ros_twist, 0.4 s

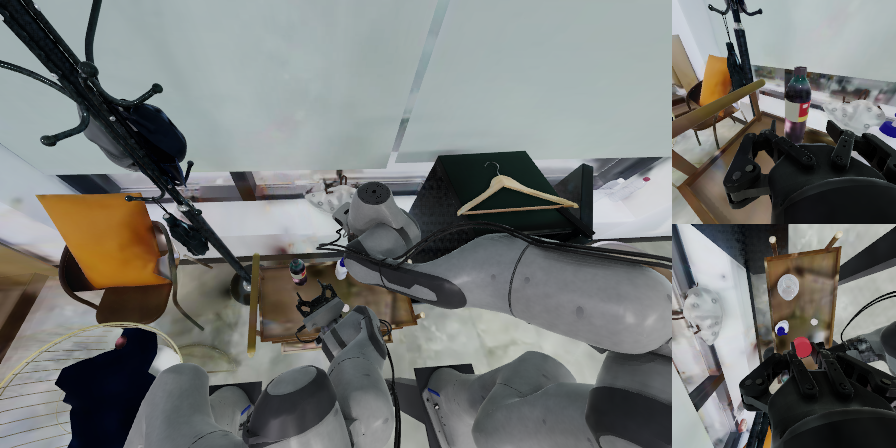R 416 -70 1001, 3 -1 -100, -100 4 -3, 31. L 372 101 812, 84 49 -25, 50 -86 -1, 88. Camera 98 48 1737, 51 -7 -86, -7 -100 4

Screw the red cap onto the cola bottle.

right_twist: {linear: {x: 0.015, y: 0.115, z: -0.004}, angular: {x: 0.01, y: -0.01, z: 0.49}}
right_gripper: {position: 0.000}
left_twist: {linear: {x: 0.001, y: -0.001, z: 0.000}, angular: {x: 0.00, y: 0.00, z: 0.00}}
left_gripper: {position: 0.087}
